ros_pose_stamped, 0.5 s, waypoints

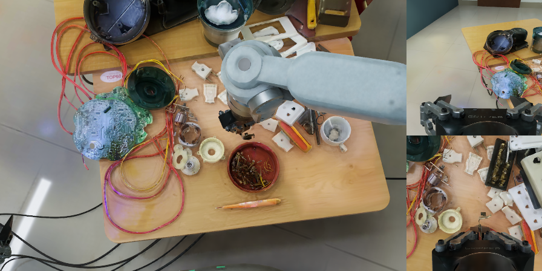R 427 -109 78, 0 0 -100, 24 -97 0, 6. L 300 347 249, 79 -18 -59, -25 -97 -4, 104. Camera 132 8 1073, 28 -4 -96, -14 -99 0
right_pose: {position: {x: 0.4270, y: -0.1087, z: 0.0781}, orientation: {x: -0.993, y: -0.120, z: 0.002, w: 0.001}}
right_gripper: {position: 0.0056}
left_pose: {position: {x: 0.3002, y: 0.3469, z: 0.2488}, orientation: {x: 0.884, y: -0.121, z: 0.451, w: 0.041}}
left_gripper: {position: 0.1036}

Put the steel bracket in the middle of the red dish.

right_pose: {position: {x: 0.3763, y: -0.1408, z: 0.0684}, orientation: {x: -0.961, y: -0.276, z: 0.002, w: -0.001}}
right_gripper: {position: 0.0000}
